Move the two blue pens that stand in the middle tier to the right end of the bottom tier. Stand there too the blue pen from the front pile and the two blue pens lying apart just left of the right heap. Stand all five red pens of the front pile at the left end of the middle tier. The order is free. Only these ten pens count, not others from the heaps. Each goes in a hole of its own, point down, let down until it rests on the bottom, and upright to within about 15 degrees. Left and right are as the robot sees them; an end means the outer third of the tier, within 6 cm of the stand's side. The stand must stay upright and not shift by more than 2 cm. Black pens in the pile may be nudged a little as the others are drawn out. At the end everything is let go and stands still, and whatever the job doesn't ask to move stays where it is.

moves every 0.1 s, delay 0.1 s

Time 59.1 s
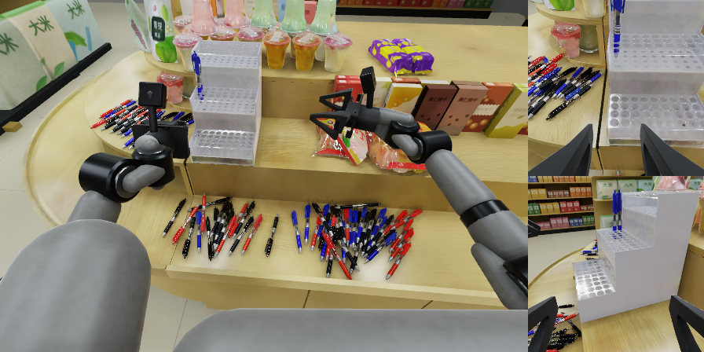C546 R533585389408500539539501592089e593584280 L454586373505532595600501495034e433596252

L501486524498501500500
L501495530493501500500e514493538
L501487536493501500500e519490547
L504483537495501499500
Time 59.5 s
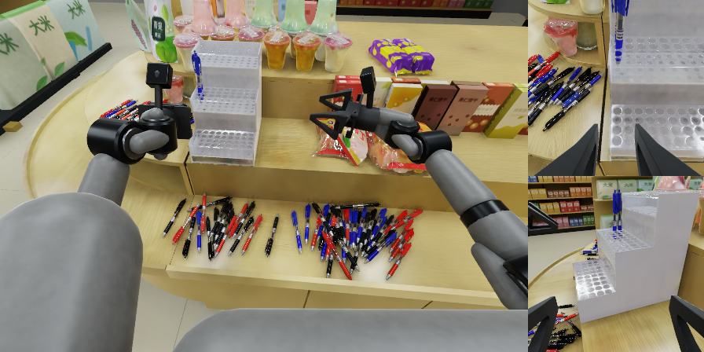C546 R533585389408500539539501592089e593584280 L453584384505539592600502494029e437593266

L505491535494501499500
L502493530494501500500e515484533
L504494524496501500500e518490526
L506496520
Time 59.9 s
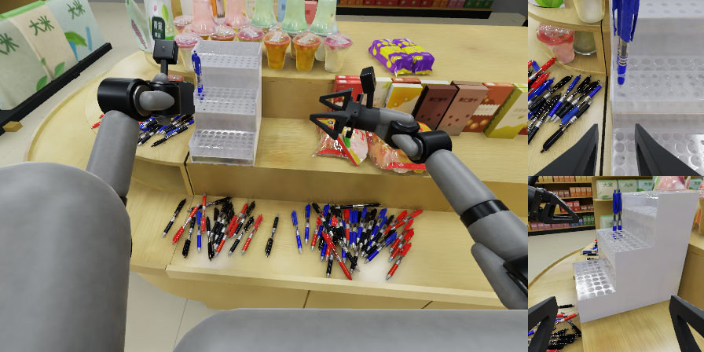C546 R533585389408500539539501592089e593584280 L454581398505547588600501493029e442587281

L505499516498501499500
L503500513
L502496510e513499509
L504497508e515502508
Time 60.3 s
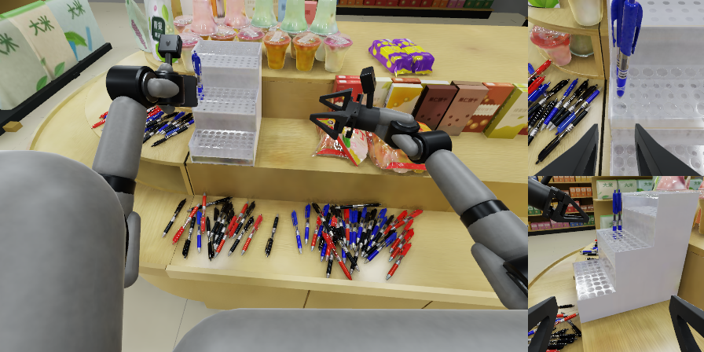C546 R533585389408500539539501592089e593584280 L454582402506549587600501493029e445584286

L505500507
L502502507
L502500508
L503497508
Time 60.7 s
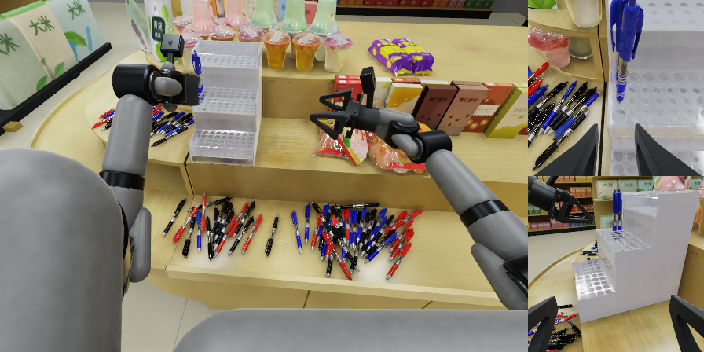C546 R533585389408500539539501592089e593584280 L454582405506550587600501493029e448584287

L504498507e510498506
L504498504e509500504
L505500502
hold
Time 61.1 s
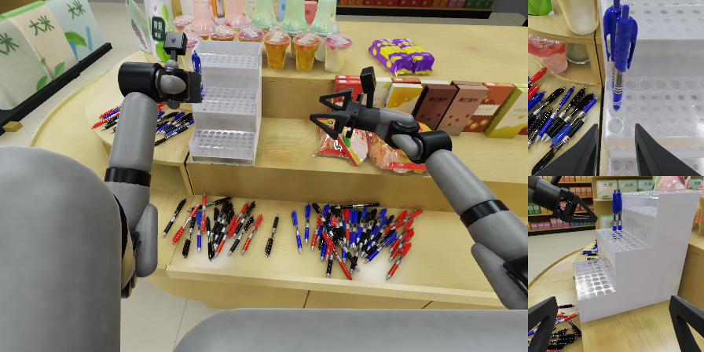C546 R533585389408500539539501592089e593584280 L456582407506549587600501492029e450584289

hold
hold
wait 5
L500499503
L500500507499500501500
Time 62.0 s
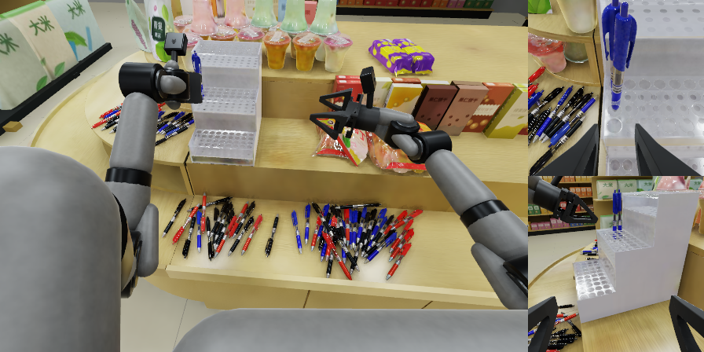C546 R533585389408500539539501592089e593584280 L456583407507549587600500492029e450584289

L501500514
L502496520500500501500
L504496514
L504496512
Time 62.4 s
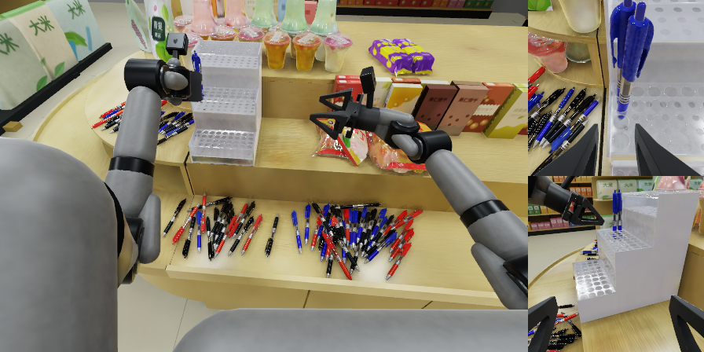C546 R533585389408500539539501592089e593584280 L455584413505552586600501493029e451580293

L503498512
L503499512500501501500
L502497508
L502496507
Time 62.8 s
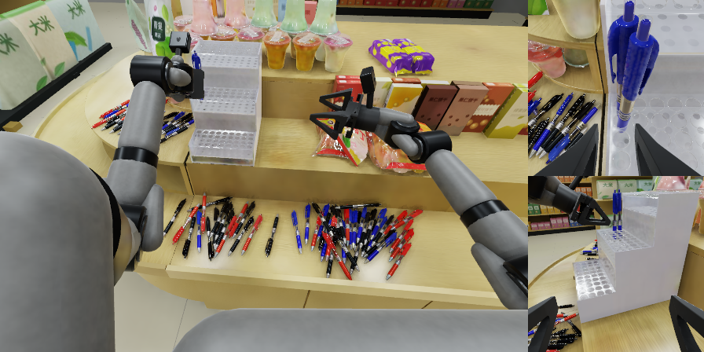C546 R533585389408500539539501592089e593584280 L455585417505552585600501493029e452577296

L503498508
L503499508
L503497507
L503497506
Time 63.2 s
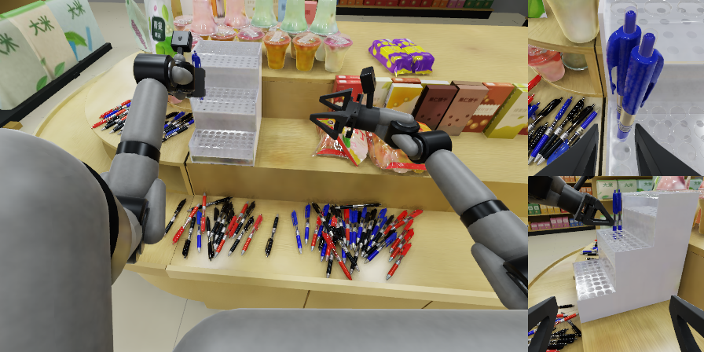C546 R533585389408500539539501592089e593584280 L455585419505552586600501493029e453575297

L503498506
L503498504501500501471
L502496502501500501471
L502496501501500501486
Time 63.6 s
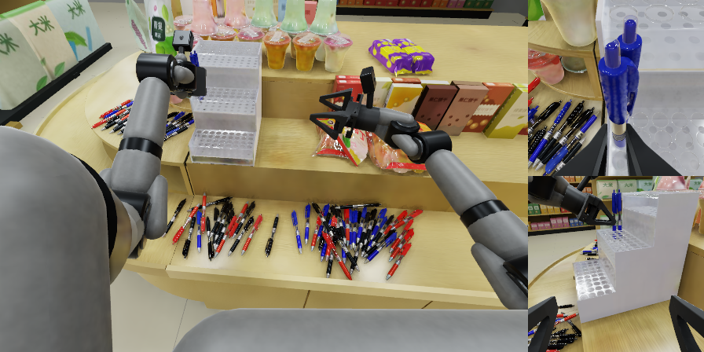C546 R533585389408500539539501592089e593584280 L456586421506551586600501492009e454574298

L499496501500500501492
L499496501500500501492
L499496500501500501492
hold
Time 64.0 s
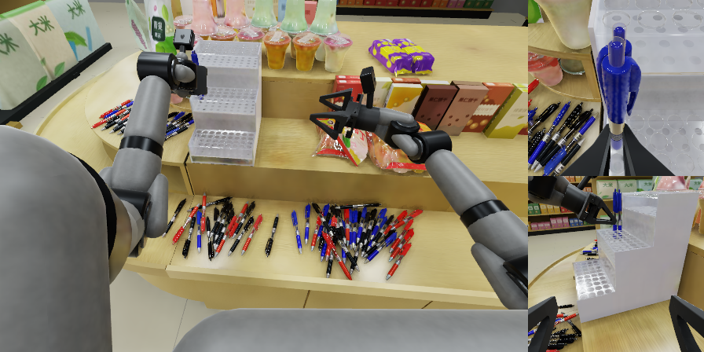C546 R533585389408500539539501592089e593584280 L456585421506551586600502492009e454573298

hold
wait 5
L500496500
L500493500
L500486500
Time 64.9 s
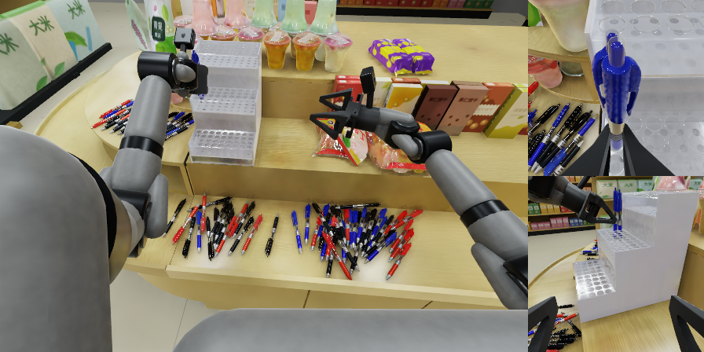C546 R533585389408500539539501592089e593584280 L457584421506551586600502492009e454573298

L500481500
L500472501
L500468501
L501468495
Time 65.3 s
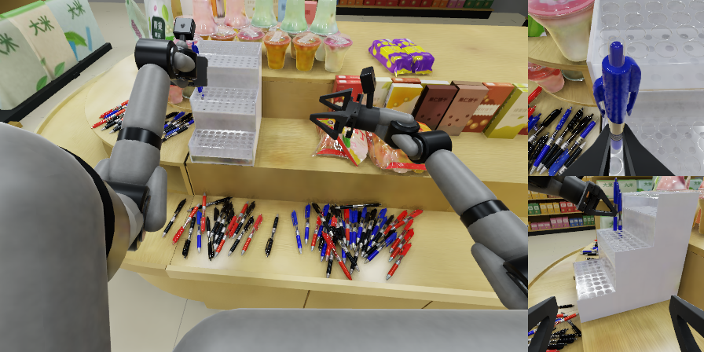C546 R533585389408500539539501592089e593584280 L457578421506551586600503491009e453571299

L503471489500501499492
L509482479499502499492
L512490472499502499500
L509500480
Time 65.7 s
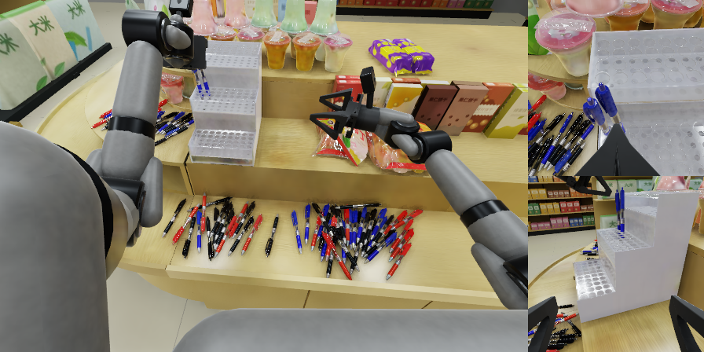C546 R533585389408500539539501592089e593584280 L461566416509549587599503489000e453570299

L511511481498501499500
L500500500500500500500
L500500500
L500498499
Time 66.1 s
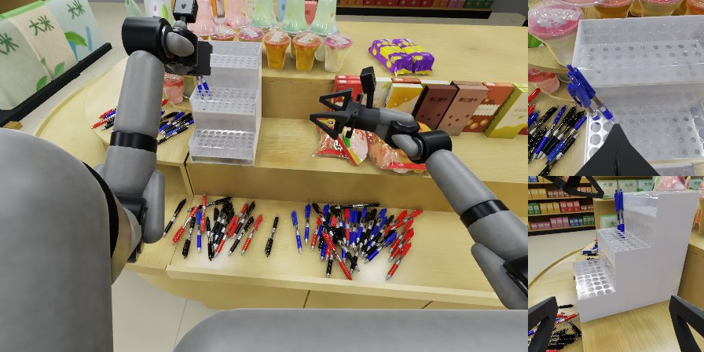C546 R533585389408500539539501592089e593584280 L463567411510550586599502488000e453575297

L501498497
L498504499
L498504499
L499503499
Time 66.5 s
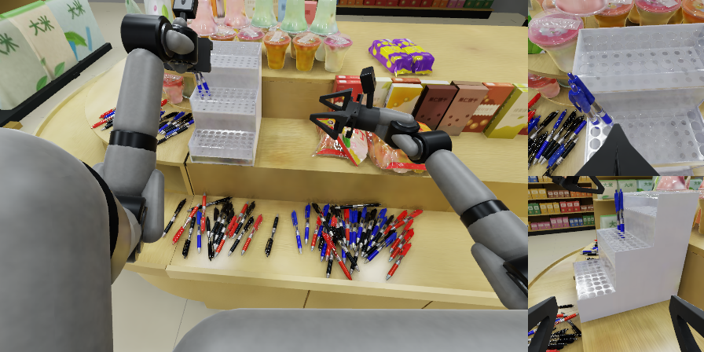C546 R533585389408500539539501592089e593584280 L464565411510548587599503487000e452575297

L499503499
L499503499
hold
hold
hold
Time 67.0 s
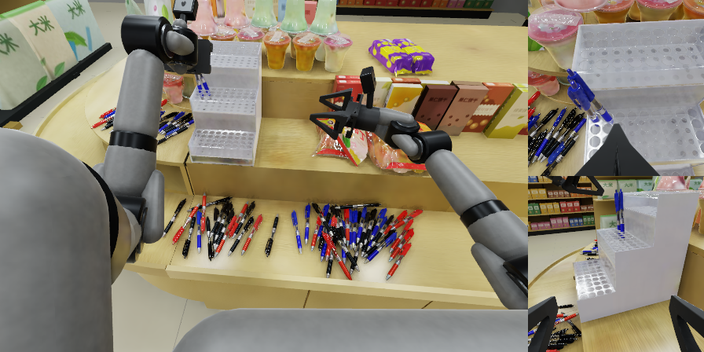C546 R533585389408500539539501592089e593584280 L463566411510549587599503487000e452575297

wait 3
L497501499500502500519
L494502499500504500519
L487506497500509499515
L482508495501512498500
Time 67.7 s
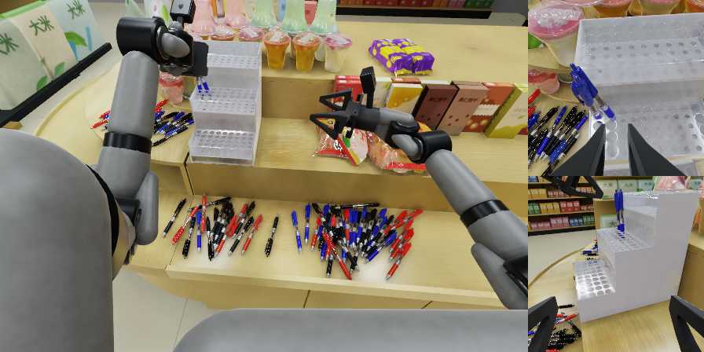C546 R533585389408500539539501592089e593584280 L462568410514549586599502483018e449574295

L471512492501515499500
L469515489501518499500
L466516489501518499500
L470517491501518498500
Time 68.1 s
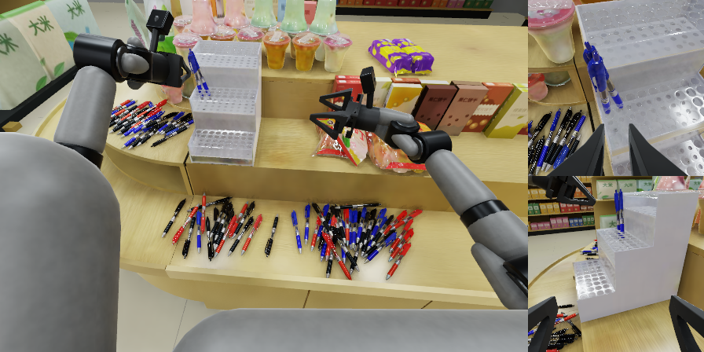C546 R533585389408500539539501592089e593584280 L450574407537547580591499458019e435571287

L483510495500511499500
L489510500500510500500
L494510505502514499500
L492507503501509500500
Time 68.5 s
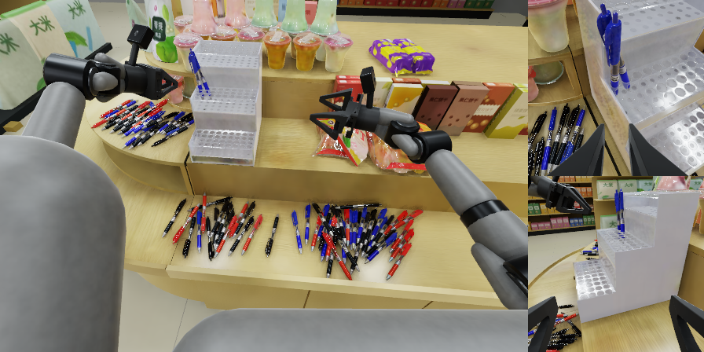C546 R533585389408500539539501592089e593584280 L444580407552545573582496443019e429568284

L499503506501505500500
L507500510502506500500
L507502511501506500500
L508500506501505500500
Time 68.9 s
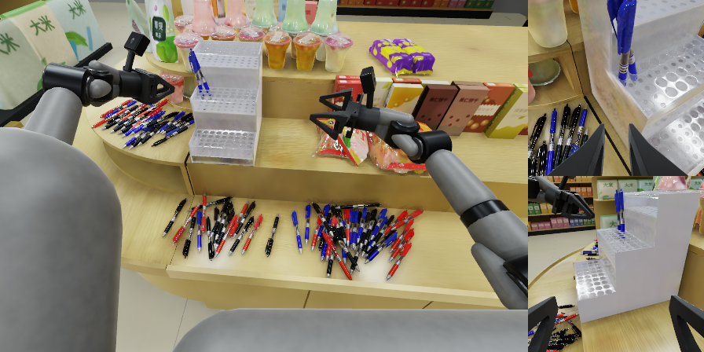C546 R533585389408500539539501592089e593584280 L442583409556545570580496439019e430565287

L508495505501503501500
L509495506
L510497507
L510498506
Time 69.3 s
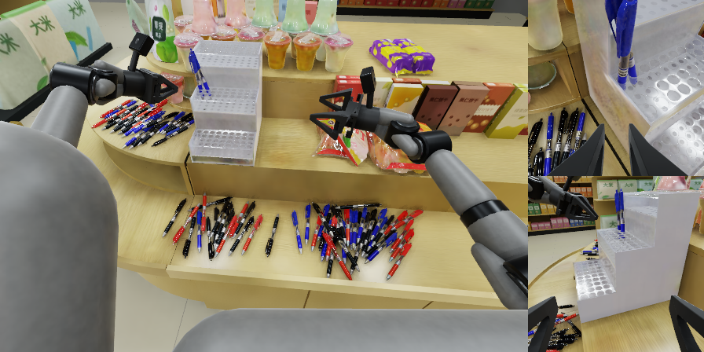C546 R533585389408500539539501592089e593584280 L444584411557545569578496438019e432564289

L508498504
L507497503
L507497504
L507497503
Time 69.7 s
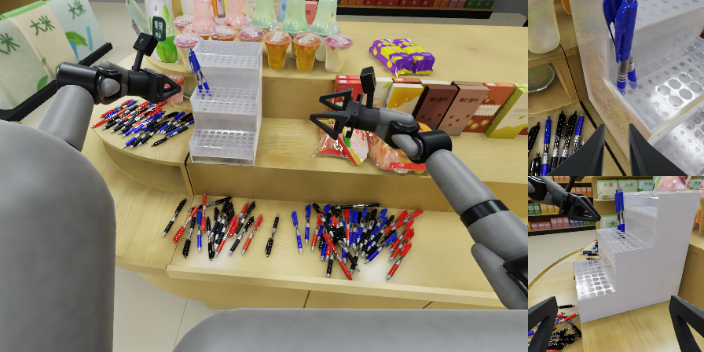C546 R533585389408500539539501592089e593584280 L445584413557545569578496438019e433563291

L506496502
L504496501
L504496501
L505496500
L505497500
L504497500
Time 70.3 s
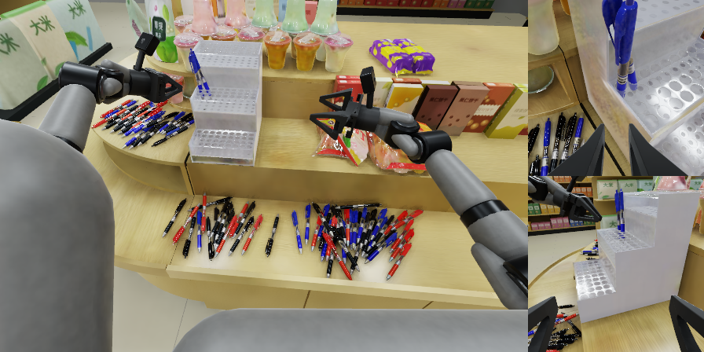C546 R533585389408500539539501592089e593584280 L446585413557545569578496438019e434563291

L503497500
L502497500
L501497500
L501498500
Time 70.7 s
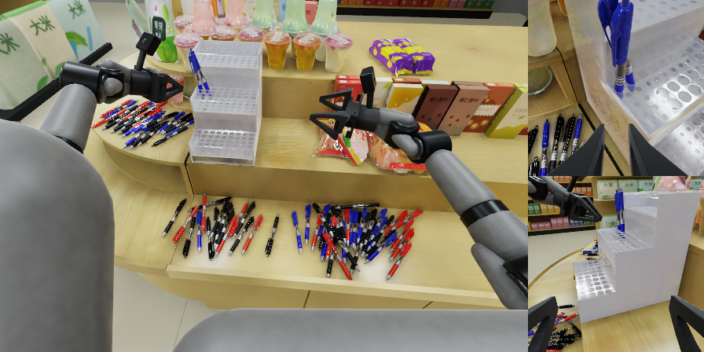C546 R533585389408500539539501592089e593584280 L446584413557545569578497437019e434563291

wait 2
L502499503
L505499506501500500500
L511498511502500499500
L513500514502500500500
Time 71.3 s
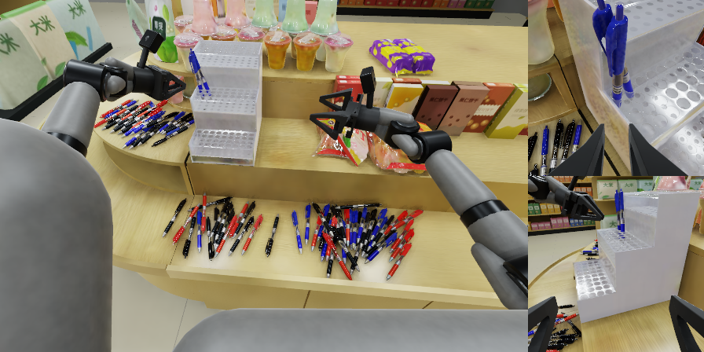C546 R533585389408500539539501592089e593584280 L449583415558543569577498436019e436562293

L510501511
L508499510
L505500510
L507501510
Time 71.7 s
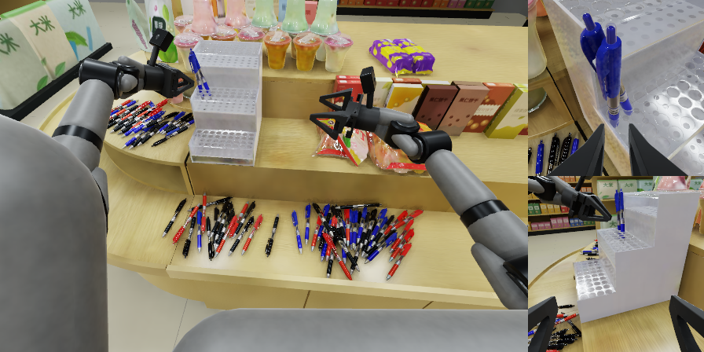C546 R533585389408500539539501592089e593584280 L453584419558543569576499436019e440561296

L505500507501500499500
L503500505
L502503505
L503502506
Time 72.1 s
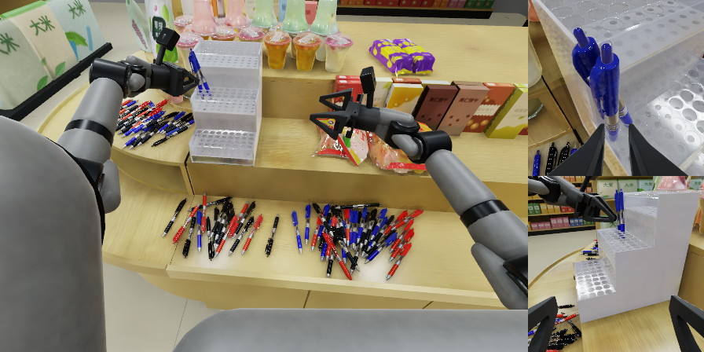C546 R533585389408500539539501592089e593584280 L455584422559542569576500435019e443559299

L504500505
L503498505
L501500505
L500501502499499500481
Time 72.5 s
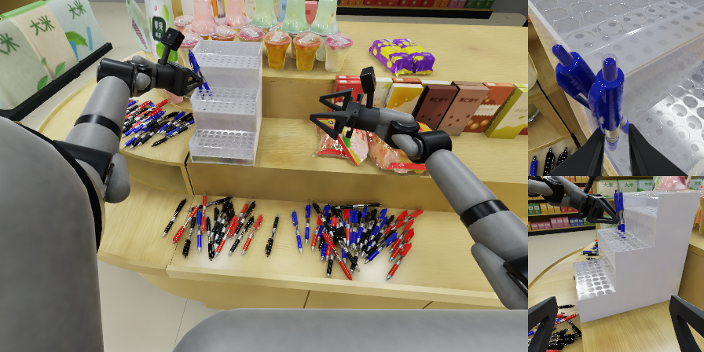C546 R533585389408500539539501592089e593584280 L457585424559542569576500435019e446557301

L500499501500499500481
L498499500500499500491
L497499500500499499491
L497499500500499499491
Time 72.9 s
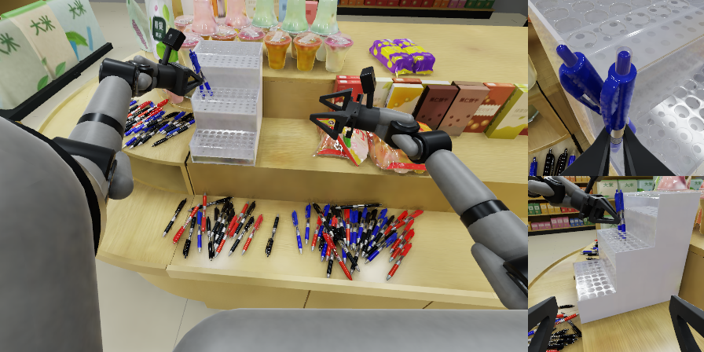C546 R533585389408500538538501592089e593584280 L458585424559542569576500435010e446557302

L497500500
L498500500
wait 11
L499497500
L499495499
L500491498503500500491
L500487497505500499491
L498483496507500499492
L497484494508500500492
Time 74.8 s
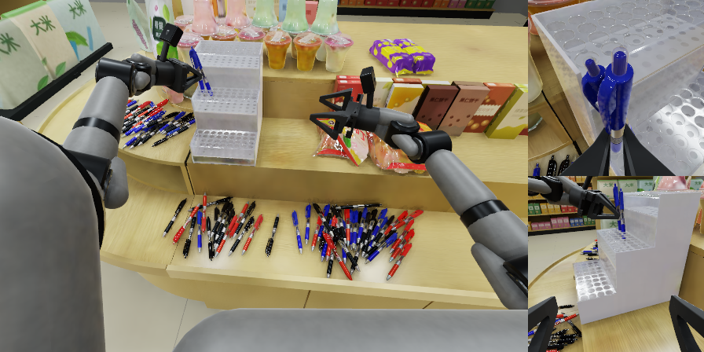C546 R533585389408500539539501592089e593584280 L458580424559537572577502436010e444559300

L496484492506500500492
L494483491504499500492
L495480485502497500492
L497480478499495501492
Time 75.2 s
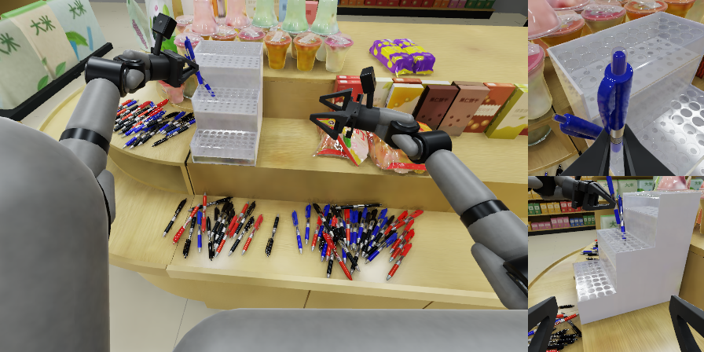C546 R533585389408500539539501592089e593584280 L457572420559530575577505436010e439564295

L504490471497494502492
L508500468496492502492
L510506473495494501492
L515510477495494501492
